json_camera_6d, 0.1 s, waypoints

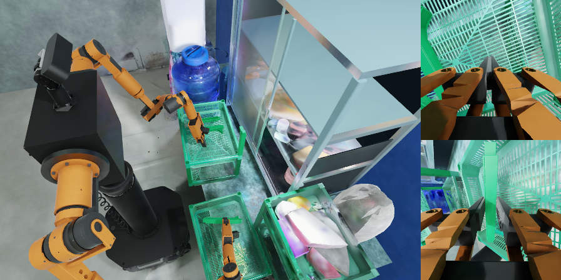R 68 380 1107, 1 -14 99, 0 99 14, 18. L -32 22 1217, 23 61 76, -17 79 -59, 0. Camera 1195, 0 -60 -80
{"right": {"position": [0.068, 0.380, 1.107], "rotation": [1.000, 0.001, -0.007, 0.000, 0.990, 0.141], "gripper": 0.018}, "left": {"position": [-0.032, 0.022, 1.217], "rotation": [0.959, -0.001, -0.284, -0.172, 0.792, -0.586], "gripper": 0.000}}

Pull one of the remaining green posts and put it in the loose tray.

{"right": {"position": [0.068, 0.399, 1.133], "rotation": [1.000, 0.002, -0.006, -0.001, 0.990, 0.142], "gripper": 0.000}, "left": {"position": [-0.030, 0.022, 1.212], "rotation": [0.960, -0.003, -0.279, -0.168, 0.793, -0.586], "gripper": 0.000}}
